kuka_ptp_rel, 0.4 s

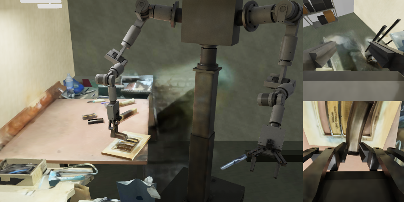R joints 117 -71 -99 -60 29 84 -90, 518 -409 88, -1 -1 -100, 97 25 -1, 28. L joints 78 96 -99 -81 11 44 -17, 694 485 219, 74 0 -67, 2 -100 2, 74. Torso joints 440. Base. Head -17 60. Camera 1685 571 852, -80 -49 -34, -52 85 0

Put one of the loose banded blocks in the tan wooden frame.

R: PTP_REL {A1 7.90, A2 -4.16, A3 -3.19, A4 8.83, A5 -2.05, A6 -1.92, A7 -3.98}
R: GRIP(22.5)
